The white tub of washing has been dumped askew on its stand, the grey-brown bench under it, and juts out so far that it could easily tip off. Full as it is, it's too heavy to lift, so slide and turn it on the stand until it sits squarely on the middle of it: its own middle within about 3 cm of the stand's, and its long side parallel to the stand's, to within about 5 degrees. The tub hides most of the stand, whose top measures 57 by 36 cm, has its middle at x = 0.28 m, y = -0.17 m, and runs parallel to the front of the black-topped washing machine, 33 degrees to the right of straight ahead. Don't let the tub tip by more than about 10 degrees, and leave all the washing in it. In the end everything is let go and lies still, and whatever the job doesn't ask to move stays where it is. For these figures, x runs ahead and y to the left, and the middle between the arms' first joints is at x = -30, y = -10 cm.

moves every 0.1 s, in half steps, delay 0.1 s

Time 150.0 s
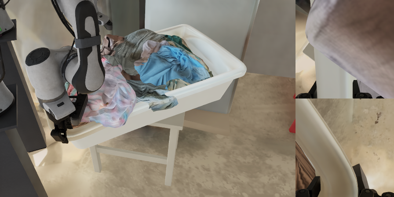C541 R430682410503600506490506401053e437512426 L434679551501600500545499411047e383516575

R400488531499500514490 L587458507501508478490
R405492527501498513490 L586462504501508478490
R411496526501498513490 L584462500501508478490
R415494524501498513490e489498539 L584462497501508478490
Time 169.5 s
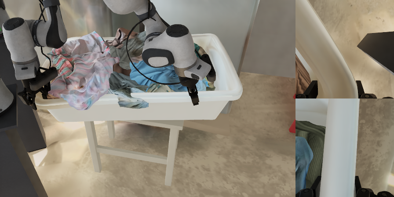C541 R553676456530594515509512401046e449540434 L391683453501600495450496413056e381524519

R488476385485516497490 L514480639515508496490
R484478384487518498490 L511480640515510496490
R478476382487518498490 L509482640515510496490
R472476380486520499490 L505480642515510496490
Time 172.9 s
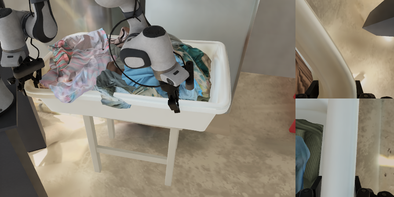C541 R534676443530595506489510401046e444528434 L375682473501600498433499426054e375516519

R534468538490504500490 L541492550508492499490
R546460549494502498490 L551486565508492499490
R553452559 L559482578507492498490
R562448568 L566478589508494496490
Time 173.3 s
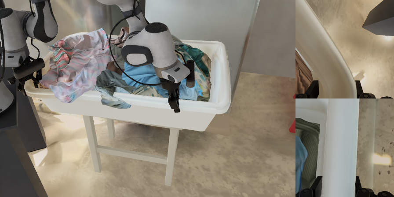C541 R534675443528596500488504401046e442529441 L375682473500600499433499426054e375516519

R566446573505500494490 L571476596508494496490
R567444574506500492490 L573474603508494496490
R562448571506502492490 L569476605511494495490
R558452570506502492490 L567476609511496495490
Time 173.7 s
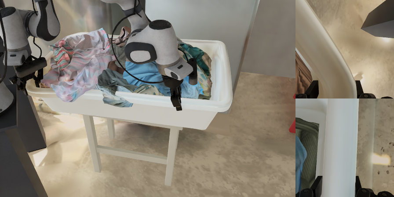C541 R536674445527596500488503401046e442530444 L377681473499600497434497425054e376516520

R555456567506502492490 L564474612512496494490
R555456570506502492490 L564472616514498495490
R556458573506502492490 L564474619515498493490
R557458574506502492490 L566472620515498493490
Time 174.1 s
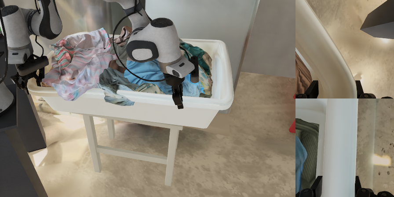C541 R538674446527596499488503401046e441530445 L378680474498600496434496425054e377515522

R558458577506502492490 L567472619515498493490
R554460572506502492490 L565474615515498493490
R552462568506502492490 L562474612514498491490
R548464563506502492490 L559474608514498491490
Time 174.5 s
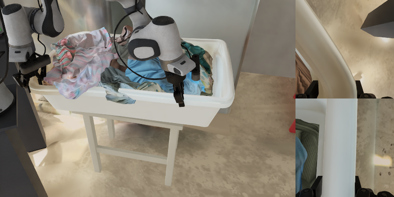C541 R539673448527596499487503401046e441531446 L379680476497600495434495425054e377515524

R547464562506500492490 L557474604514498491490
R500500500500500500490 L500500500500500500490
hold
hold
R503494502 L500494503
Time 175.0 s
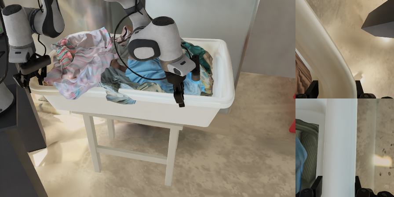C541 R539674448527596499487502401046e441531446 L379681476498600496434496425054e378515524

R505488506 L502488507
R507484508 L502484507
R507484508 L502482507
R507484508 L502482507
R507484508 L502482507
R507484508 L502482507
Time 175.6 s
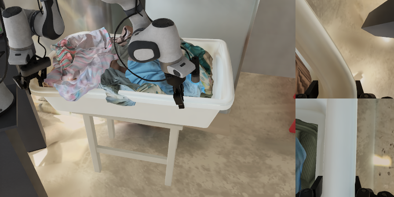C541 R539675448527596499487502401046e441532446 L379682475497600496434495425055e378516523

R507484508 L502484507
R507484508 L501484508
R505486506 L502486507
R505488506 L502488507
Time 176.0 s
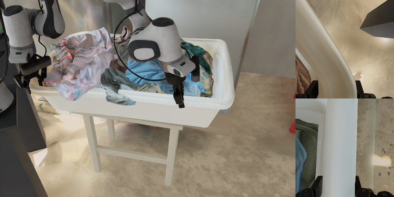C541 R539674448527596499487502401046e441531446 L379681475497600495434494425055e378516523

R505492504 L502492504
R505496504 L502496504
R504498501
R504500501
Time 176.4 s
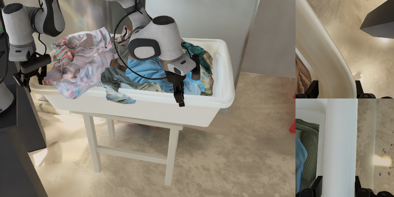C541 R539673448527596499488502401046e441530446 L379679476497600494434494425054e377514524

R504500501
R504500501
R495510494 L497518500
R487520488 L496532499
R479528482 L491544498
R474534478 L491554496
R473534475 L492558491
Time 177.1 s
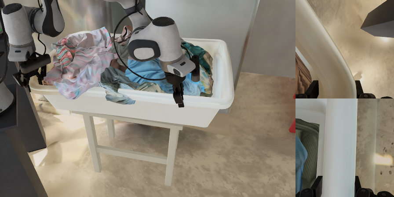C541 R538674448526596500487504401045e441530445 L379680477498600495434495425054e377515523

R473532475 L494558488
R477528478 L495554489
R477528478 L495554489
R475528477 L495554489
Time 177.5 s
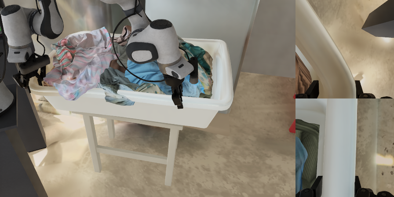C541 R538675448527596501486505401045e442531443 L378681477499600495434496425053e376515521

R477528478 L495554489
R475528477 L495554489
R477528478 L495554489
R477528478 L495554489
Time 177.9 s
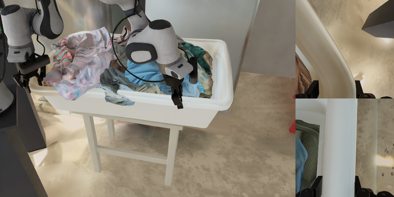C541 R538675448529596501487505401045e442531443 L378681477499600495434496425053e376515521

R477528478495498504490 L495554489
R477528478495498504490 L495554489
R477520478495498504527 L495546489502500504515
R477514478495498504527 L495540489502500504515
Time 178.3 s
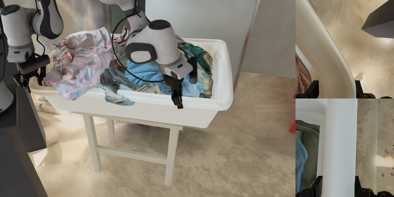C541 R538675448529596501487505401045e442531443 L378681477499600495434496425053e376515520

R477504478495498504527 L495530489502500504515
R481492481498500503520 L495524494502500504507
R492458487499502502510 L493498500
R494430491 L492474504
